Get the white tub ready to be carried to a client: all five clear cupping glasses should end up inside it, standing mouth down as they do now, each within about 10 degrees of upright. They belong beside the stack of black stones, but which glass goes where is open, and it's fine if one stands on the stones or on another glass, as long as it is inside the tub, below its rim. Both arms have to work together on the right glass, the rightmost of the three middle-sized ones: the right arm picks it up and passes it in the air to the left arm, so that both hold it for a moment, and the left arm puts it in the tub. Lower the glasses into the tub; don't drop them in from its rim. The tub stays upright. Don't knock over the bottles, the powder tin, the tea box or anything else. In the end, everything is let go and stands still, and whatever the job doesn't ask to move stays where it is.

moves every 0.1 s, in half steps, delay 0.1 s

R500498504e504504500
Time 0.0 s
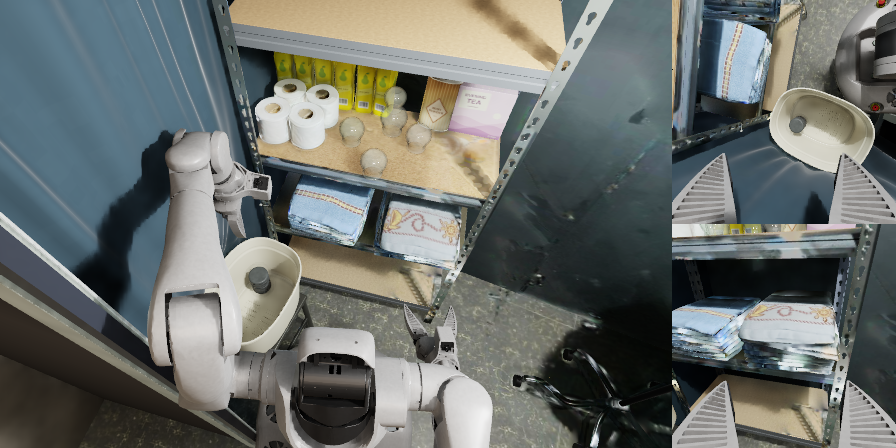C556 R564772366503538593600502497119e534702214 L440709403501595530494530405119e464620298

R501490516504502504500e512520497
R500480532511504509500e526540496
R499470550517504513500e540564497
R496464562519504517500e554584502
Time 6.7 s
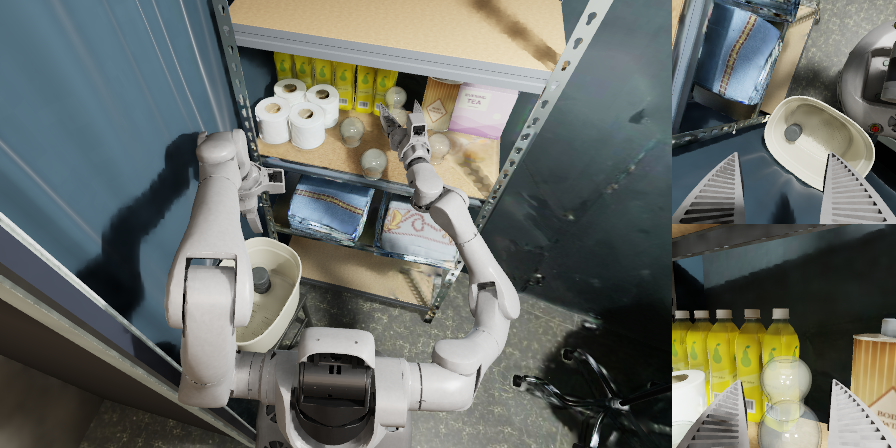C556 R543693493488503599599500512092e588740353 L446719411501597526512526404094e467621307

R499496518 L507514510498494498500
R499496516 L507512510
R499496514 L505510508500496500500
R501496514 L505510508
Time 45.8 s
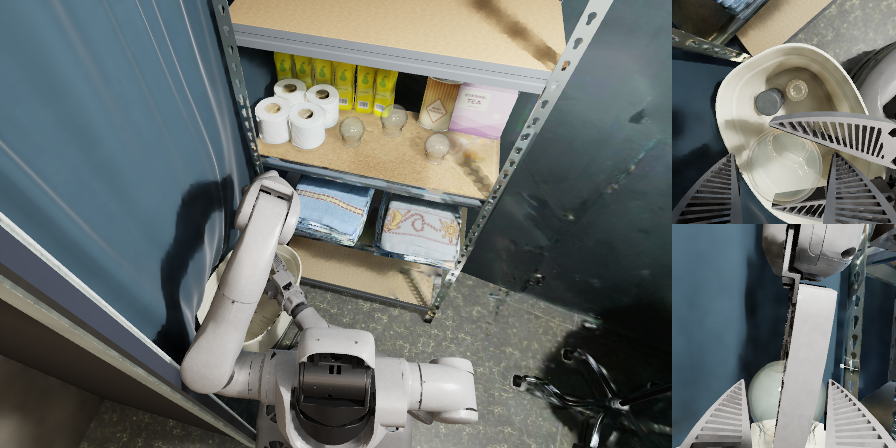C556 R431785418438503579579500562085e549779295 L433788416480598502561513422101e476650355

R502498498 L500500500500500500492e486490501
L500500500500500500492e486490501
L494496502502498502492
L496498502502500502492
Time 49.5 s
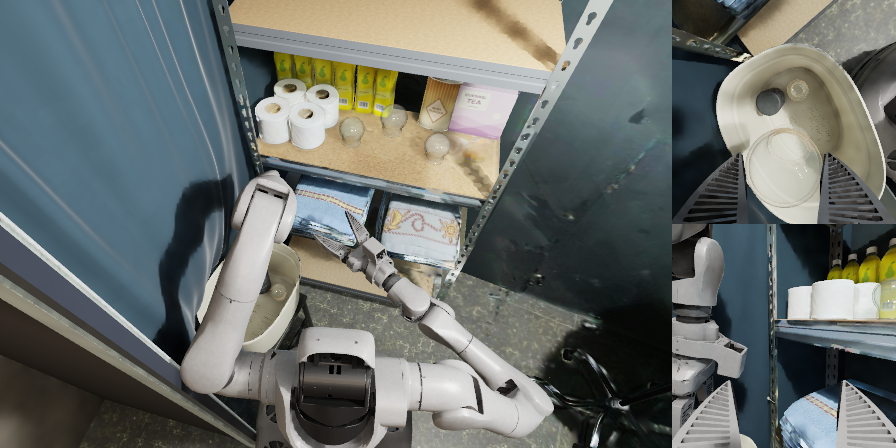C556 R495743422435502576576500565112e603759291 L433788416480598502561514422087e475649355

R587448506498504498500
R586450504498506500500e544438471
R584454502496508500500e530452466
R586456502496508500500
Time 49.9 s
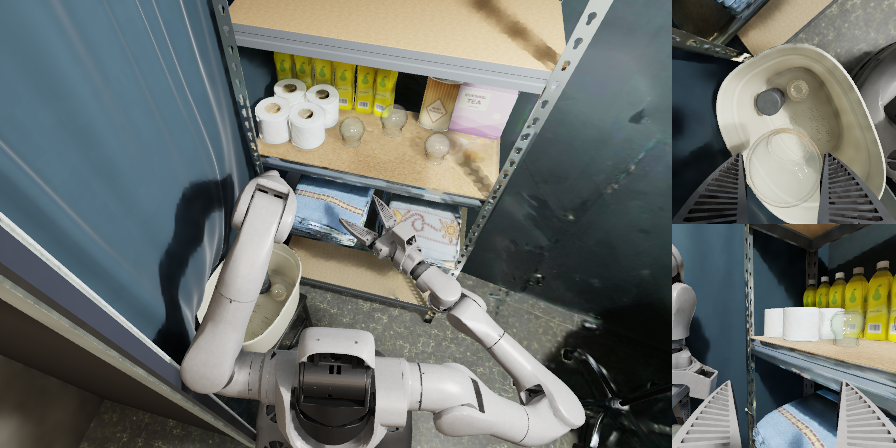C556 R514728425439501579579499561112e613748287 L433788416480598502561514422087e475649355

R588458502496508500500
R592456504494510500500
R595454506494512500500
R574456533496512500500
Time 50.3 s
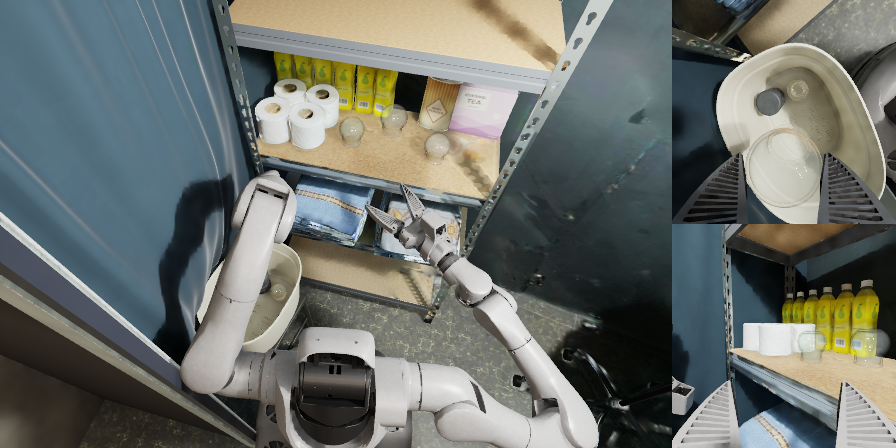C556 R532716425444502583583500556112e615744284 L433788416480598502561514422087e475649355

R554456559498510500500
R513466569
R479486570
R466488566e515466577
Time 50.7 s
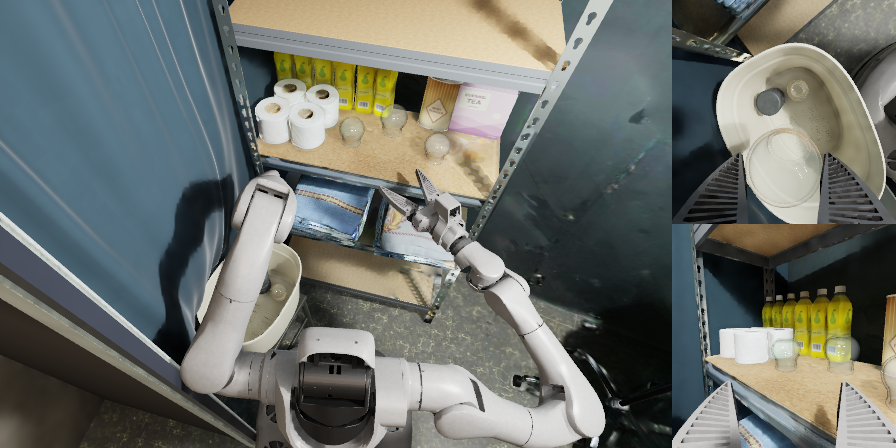C556 R540711436449504586586502551112e618739291 L433788416480598502561514422087e475649355

R481480543e502494558
R481466545506502500500
R472486558
R468474566506502498500e484512587
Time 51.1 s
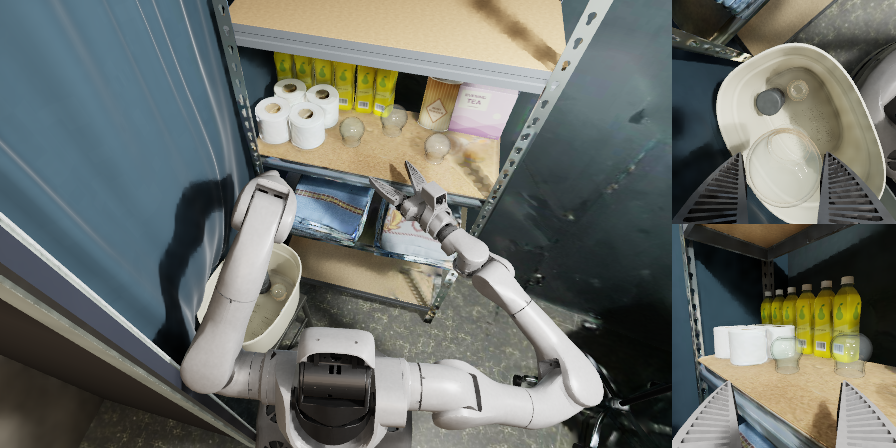C556 R533714446449506586586503551112e619735303 L433788416480598502561514422087e475649355

R485452545510502497500e472538566
R477460542508500501500
R475488548
R477484548
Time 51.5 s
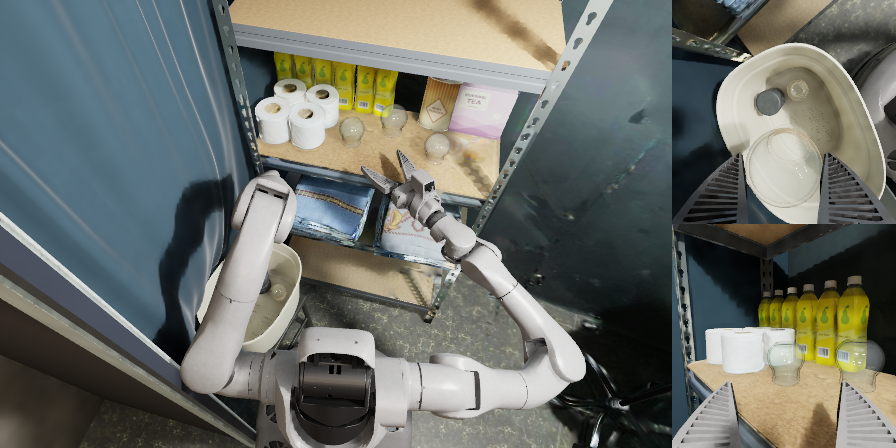C556 R528712456449504586586501551112e616739316 L433788416480598502561514422087e475649355

R483480539
R486488529
R487492523
R489496521
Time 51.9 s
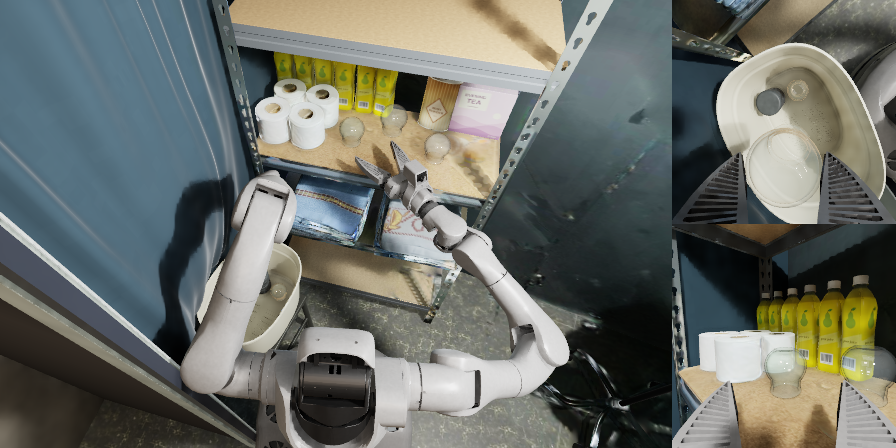C556 R525711463449503586586501551112e611742324 L433788416480598502561514422087e475649355

R491498519
R493498515
R495500512
R495502510
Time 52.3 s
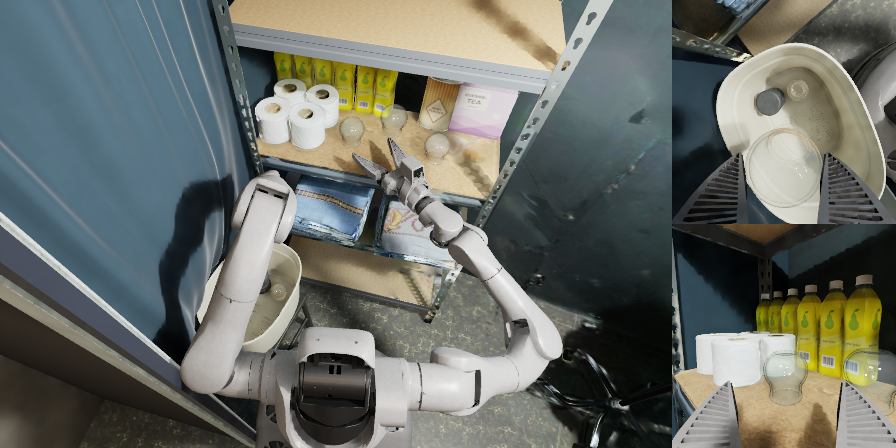C556 R523710466449503586586501551112e609743328 L433788416480598502561514422087e475649355

R495502510
R495502510
R497502508
R498502506
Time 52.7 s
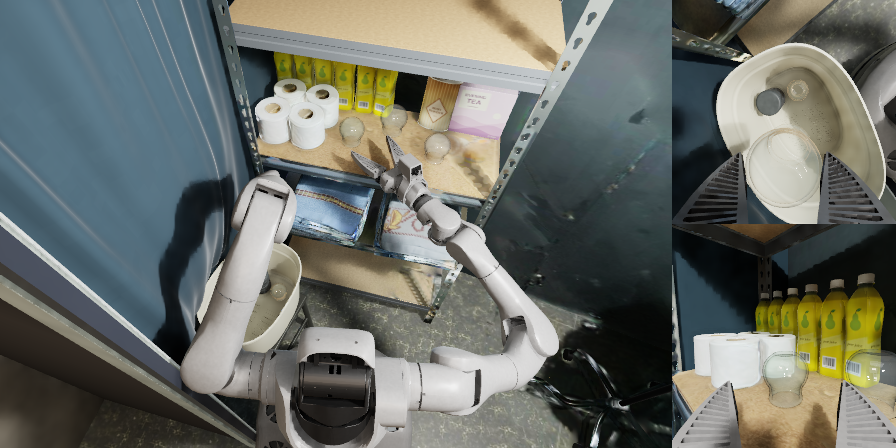C556 R522710467449503586586501551112e607743330 L433788416480598502561514422087e475649355

hold
hold
hold
hold
hold
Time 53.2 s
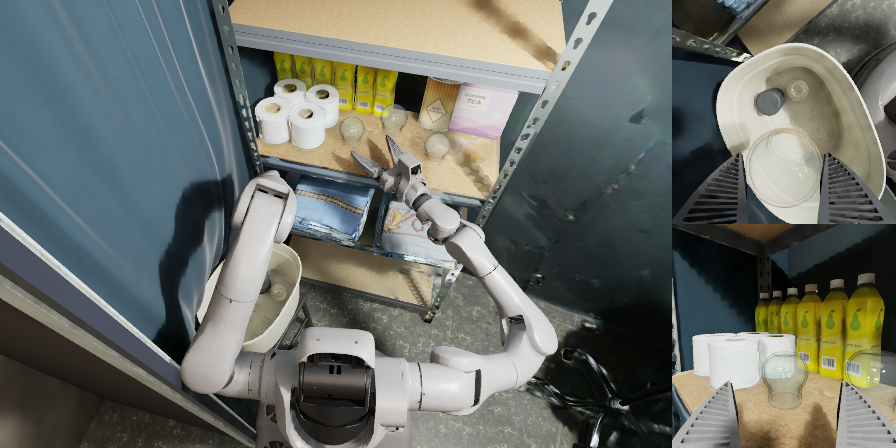C556 R522710468449503586586501551112e607743330 L433788416480598502561514422087e475649355

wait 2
L498510502e496504506
L494540506500500498500e493520522
L489582513500502496500e487546545
L485624511e482574563
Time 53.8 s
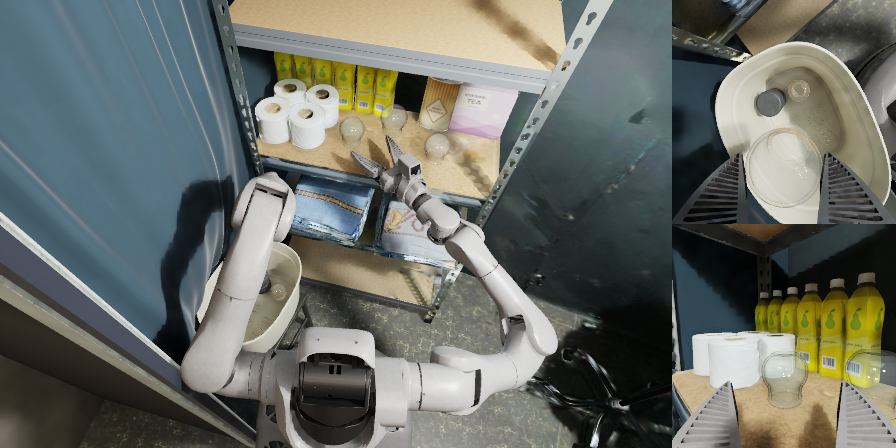C556 R522710468449503586586500551112e607743330 L432792418480598502561514422087e474653358

L480656501e479598572
L469676488498502498500e475618572
L460686475e472632566
L455686459e472638554
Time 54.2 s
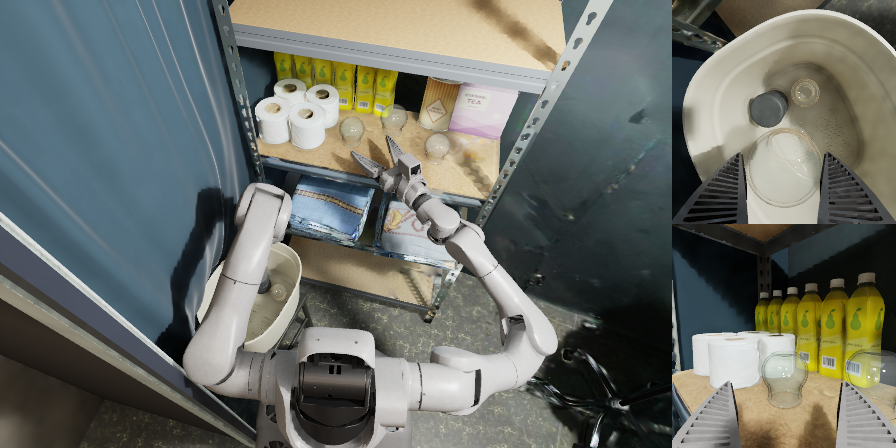C556 R522710468449503586586500551112e607743330 L426821419481598503560514421087e470671370

L454674447e472634538
L456648443498498502500e476618524
L462614448e481592513
L476570464e486558505
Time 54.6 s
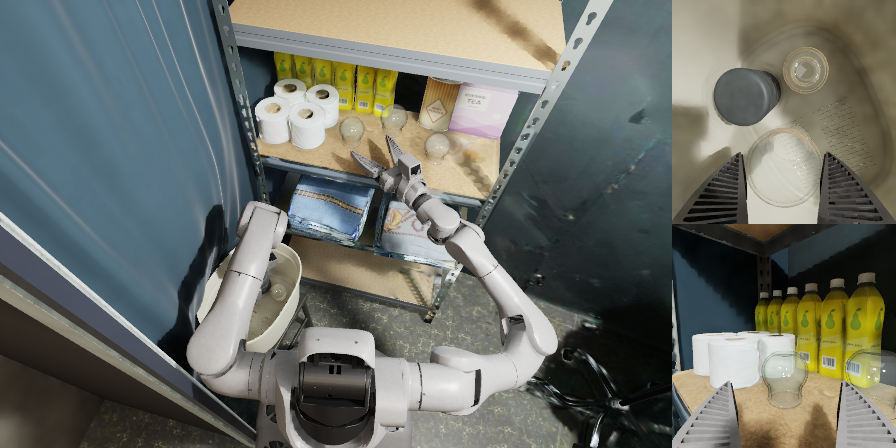C556 R522710468449503586586500551112e607743330 L417852412481598503560514421087e465693378

L489530483e494526502
L498508496
hold
hold
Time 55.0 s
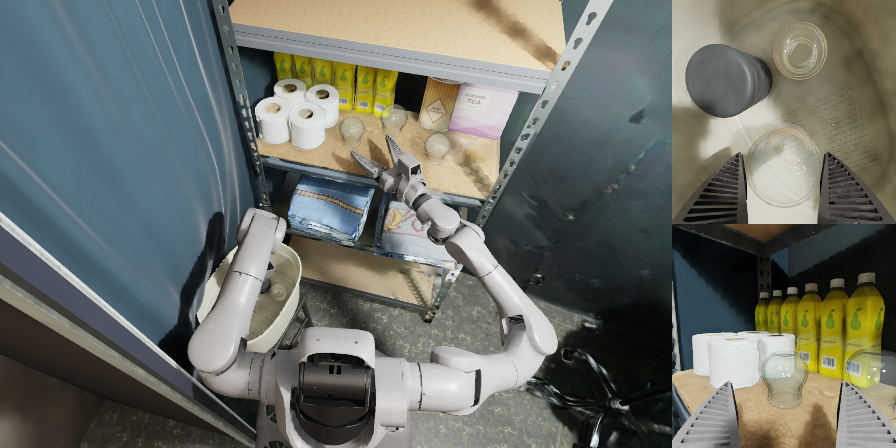C556 R522710468449503586586500551112e607744330 L415858408481598502560513421087e464700378

hold
R495502508 L498508502
R487504519 L498514504
R484502525 L496516504
R484498525 L496516502
R484498525 L496516500
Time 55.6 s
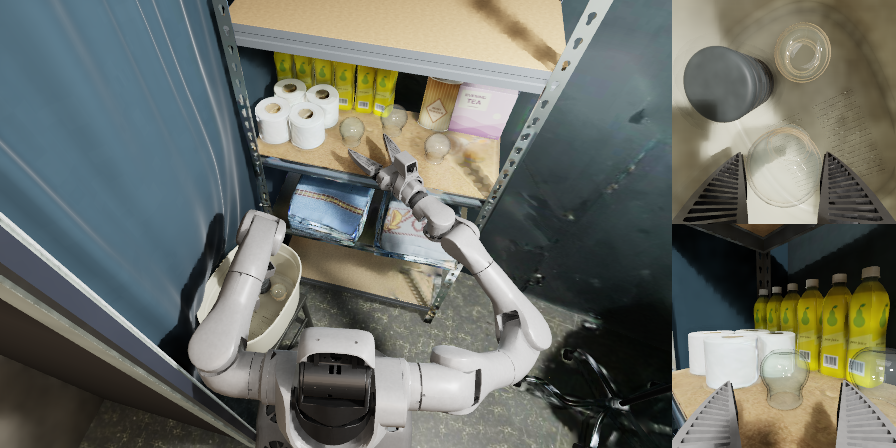C556 R520712472450503586586500550112e604744333 L415860409481598503560514421087e463702378

R484500525 L496516500
R484500525 L496516500
R487498517 L496512498
R487498517 L496514498
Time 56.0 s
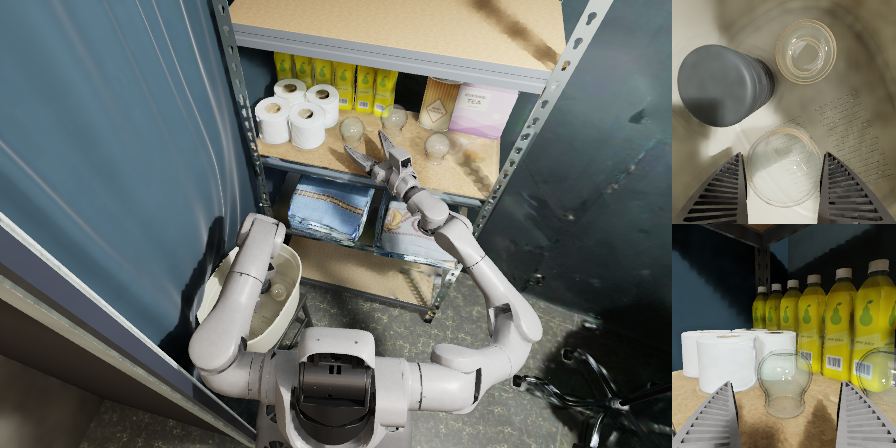C556 R517713477450503586586500550112e600745338 L415863410481598503560514421087e463705378

R487500521 L496514498
R486498523 L496514498
R487496519 L496512498
R487496517 L496512498e506518496
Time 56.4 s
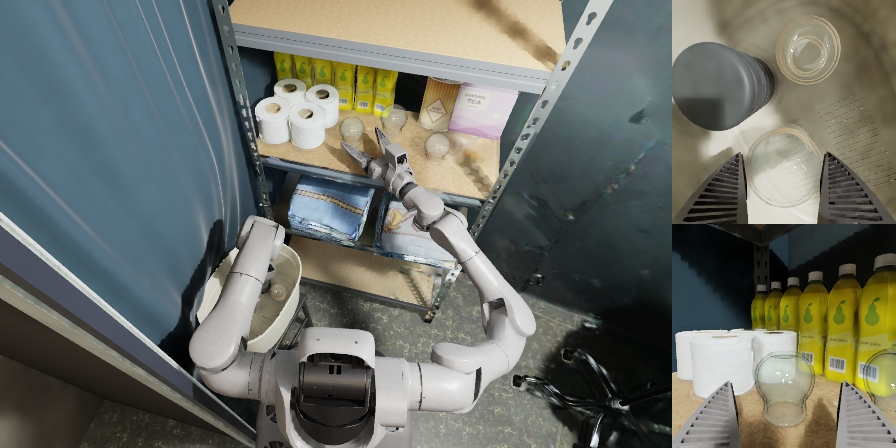C556 R514713481450503586586500550112e597745341 L415866411481598503560514421087e462708378

R489496517 L496512498e506518496
R489498515 L504512500
R491498513 L504510500
R491498511 L500508500
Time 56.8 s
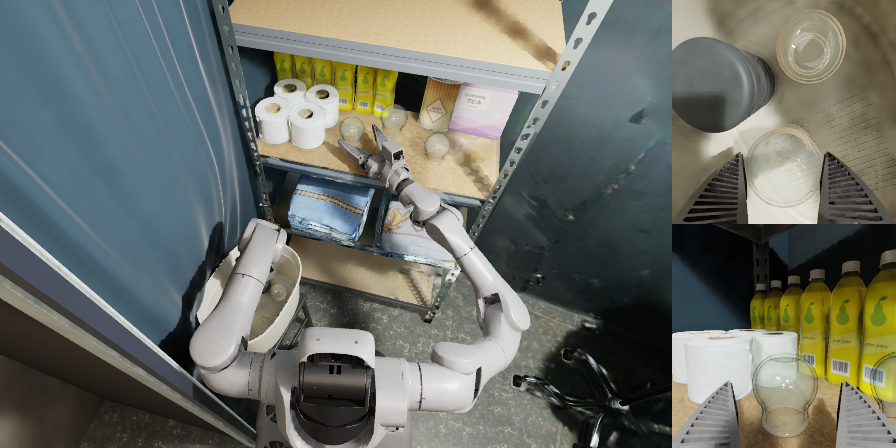C556 R512714484450503586586500550112e595745343 L414868411481598503560514421087e463711377

R493496511 L498506498
R493496509 L496506498
R495496508 L496506498
R494498506 L498504498
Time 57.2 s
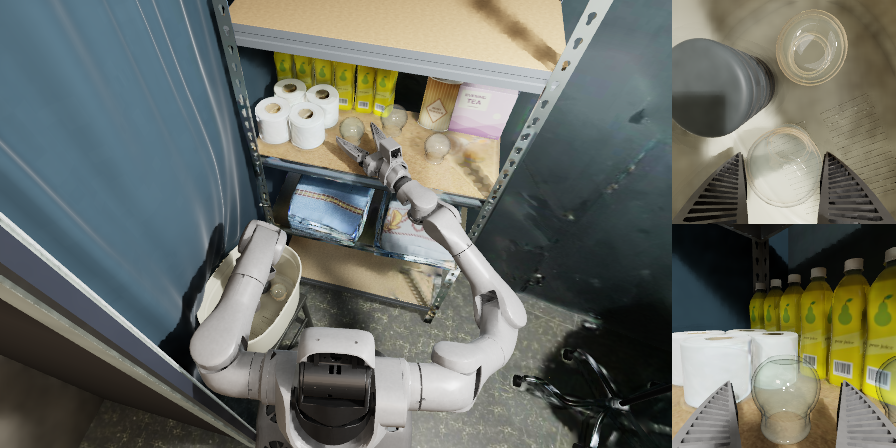C556 R511714486450503586586500550112e593745345 L414869411481598503560514421087e463712377

R494498506 L498504498
R494498506 L498504498
R496496506 L498504496
R496494504 L498504496
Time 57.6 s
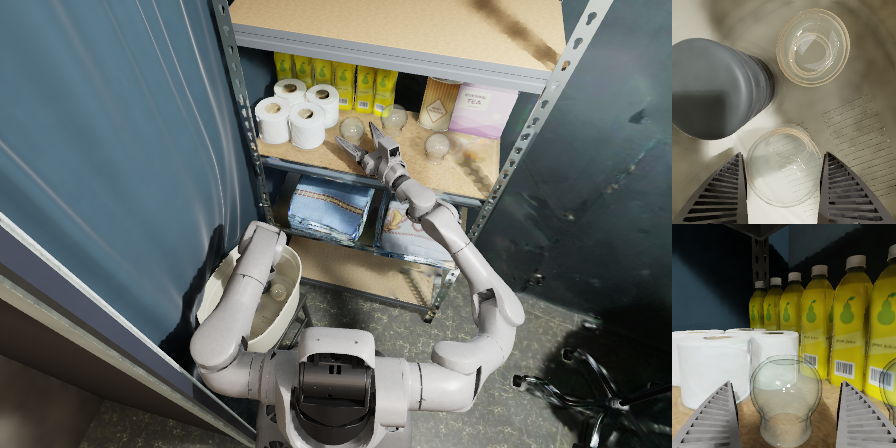C556 R510714487450503586586500550112e592745346 L414870411481598503560514421087e462713377

R496494504 L496502498
R496496504 L496502498
R496496504 L496502498
R496496504 L498502498
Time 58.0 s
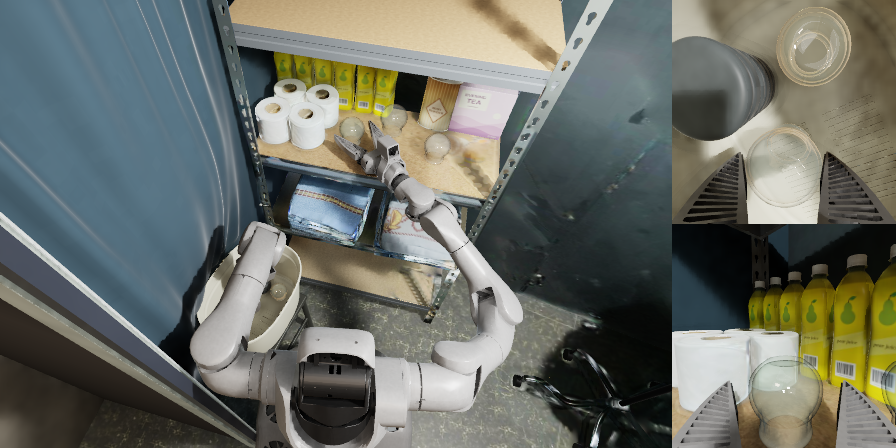C556 R510714488450503586586500550112e591745347 L414871411481598503560514421087e462714377

R496496504 L498502498
R496494504 L498502498
R496494504 L498502496
R496494504 L498502496
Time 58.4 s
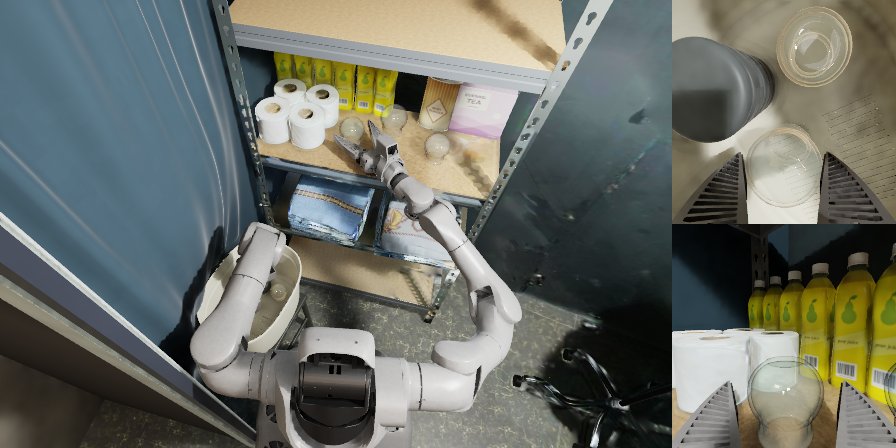C556 R509714489450504586586500550112e591745348 L414871412481598503560514421087e462714377

R496496502 L498504498
R496494502 L498504500
R498494502
R498494502
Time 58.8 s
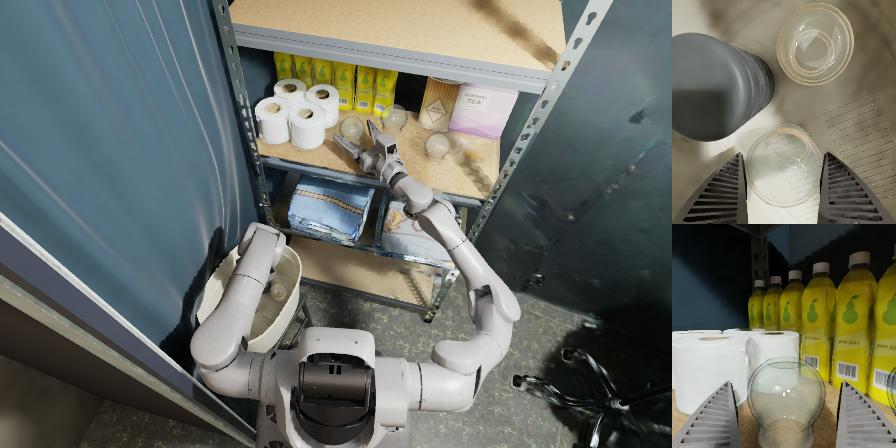C556 R509714490450503586586500550112e590745348 L414872411481598502560514421087e462715377

R498496500
R498496500
R500496500
R500496500
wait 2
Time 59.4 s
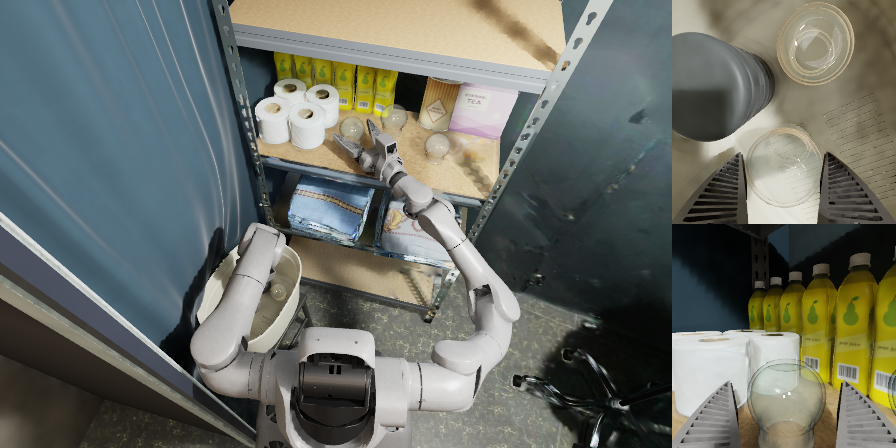C556 R509714490449503586586500551112e590744348 L414872411481598502560514421087e462715377

hold
hold
R500500500500500500495 L500502500500500500520
R500500500500500500495 L500502500500500500520
R500500500500500500492 L500500500500500500513
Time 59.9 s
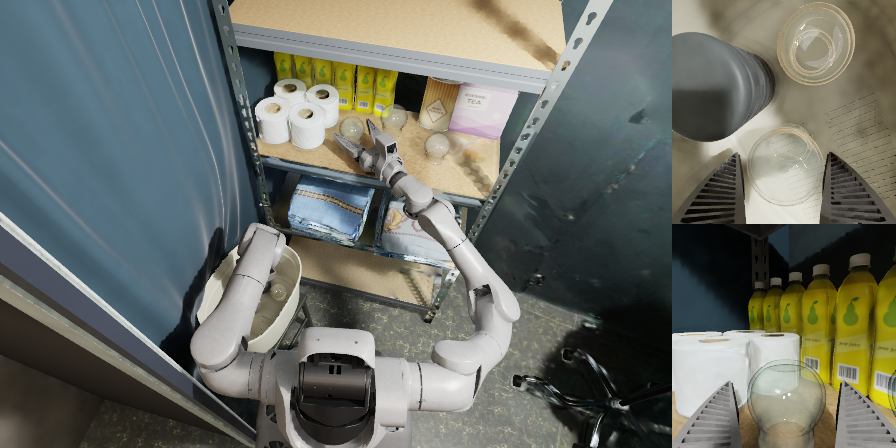C556 R509714490449503586586500551109e590744348 L414872411481598502560514421098e462715377

R500500500500500500492
R500500500500500500492 L500488500
R500500500500500500492 L500478500
R500500500500500500492 L502474504
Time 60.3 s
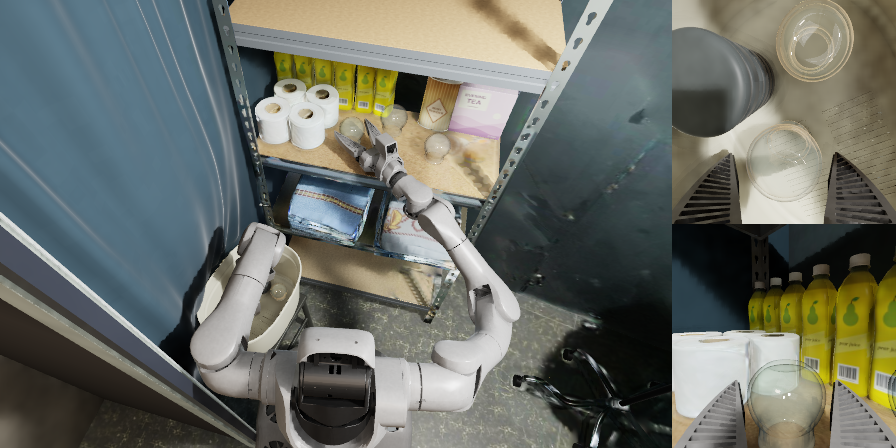C556 R509714490449503586586500551096e590744348 L413871411480598502560514421105e462714377

R500500500500500500492 L506478506
R500496500500500500492 L506482506
R500494500500500500492 L507482508
R500492500500500500492 L506484506
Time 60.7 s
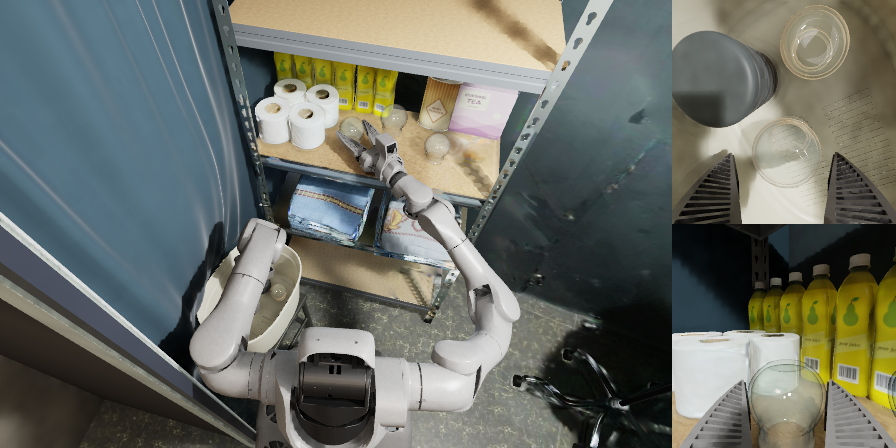C556 R509713490449503586586500551085e590744348 L413867411480598502561514422105e463710378

R500492500500500500495 L506484506
R500492498500500500495 L506486504
R500490498498500500506 L508488505
R500490498 L508490503
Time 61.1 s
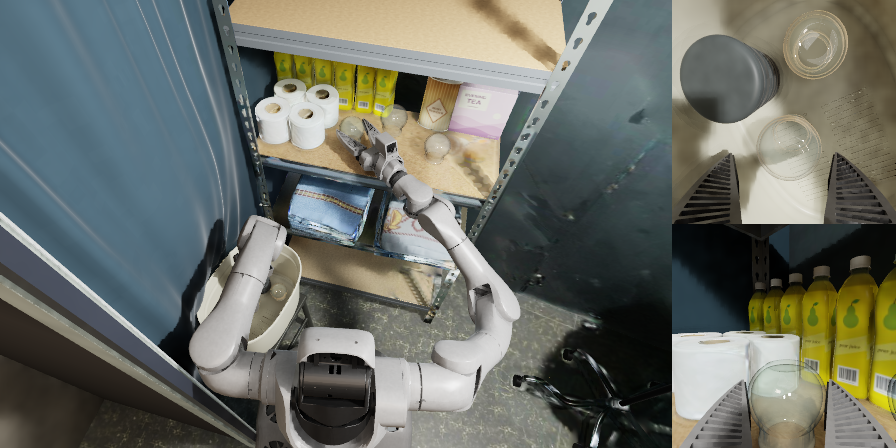C556 R508713490449503586586500551084e590744349 L413864411480598502561514422105e463707378

R502478500 L508482503
R500468500 L506474504
R500462500 L506470506
R500472498 L508482505
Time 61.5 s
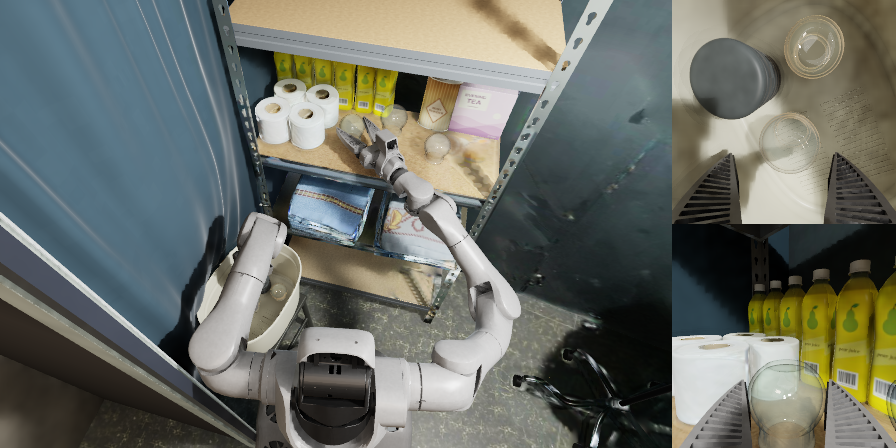C556 R509710490449504586586500551084e590742350 L413860411480598502561514422105e464704378

R500484498 L508494505
R500492498 L508500503
R500492500 L506500502
R500492500 L506500502
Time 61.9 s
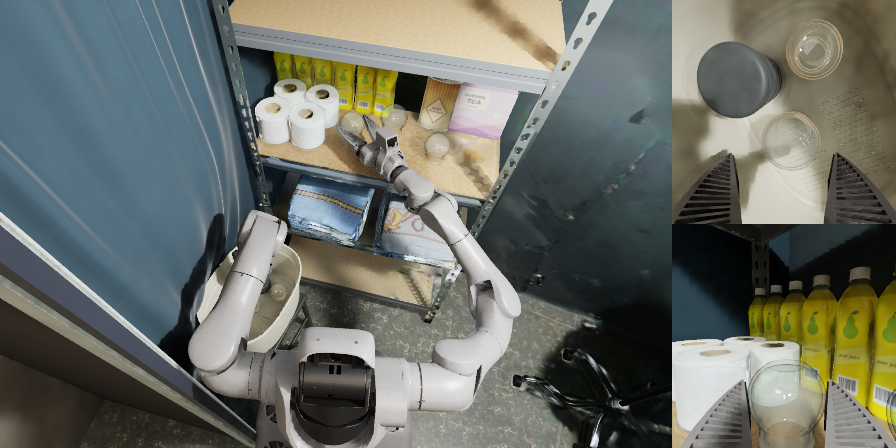C556 R509708490449504586586500551084e590742351 L413859411480598502561514422105e464703378

R500494500 L506500502
L504498502
L504498502
L502500502
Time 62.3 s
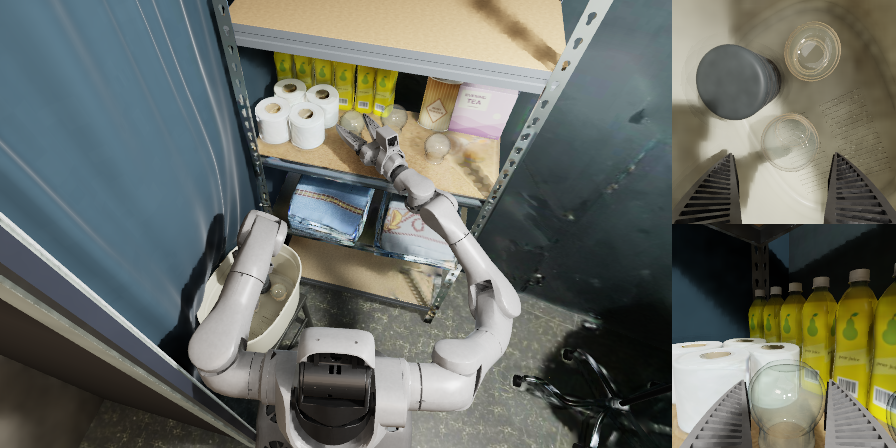C556 R509707490449504586586500551084e590741351 L413859411481598502560514421105e464702378

hold
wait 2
L507486508e506490500
L528450522496502500500e516462495
L549396541492502503500e527422488
